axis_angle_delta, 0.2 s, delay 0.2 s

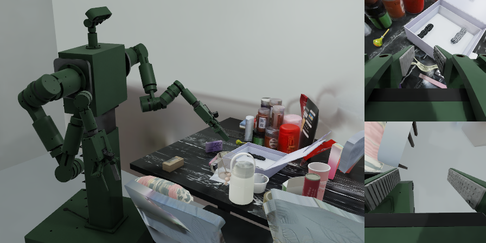R 320 -441 101, 31 -1 -95, -2 -100 0, 85. L 613 160 115, 65 17 -74, 32 -95 6, 39. Camera 1033 -1614 854, -32 88 -34, 94 34 0

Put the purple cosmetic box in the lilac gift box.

left position: -7.0 4.5 -2.7; rotation: 0.17 0.03 0.99 20.6; gripper: 4.0
